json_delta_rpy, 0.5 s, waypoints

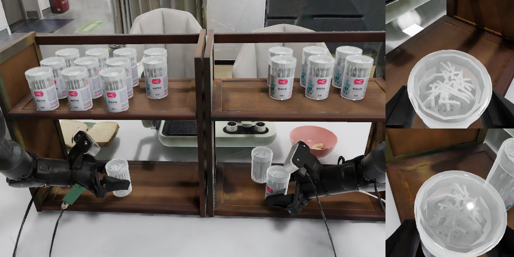R 412 -160 56, 42 72 -56, 90 -43 12, 52. L 421 215 78, 51 -72 -47, -82 -58 -1, 49. Camera -249 -31 604, 86 8 -50, 7 -100 -3

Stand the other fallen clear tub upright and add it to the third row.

{"right": {"position": {"x": -0.2, "y": 0.1, "z": -0.2}, "rotation": {"roll": 0.0, "pitch": -0.2, "yaw": 0.0}, "grip": 0.49}, "left": {"position": {"x": 1.9, "y": 9.7, "z": 30.1}, "rotation": {"roll": -6.7, "pitch": -6.1, "yaw": 32.3}, "grip": 0.46}}
